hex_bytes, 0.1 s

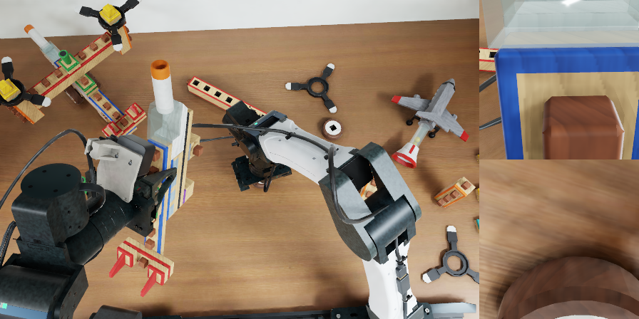R 44 875 297, 0 100 0, 95 0 33, 77. L -122 550 196, 45 51 73, 88 -10 -47, 32. Camera 893, -1 93 36, 100 1 0

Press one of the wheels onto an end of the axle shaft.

7F8801804800800800302800800800800800800FFF
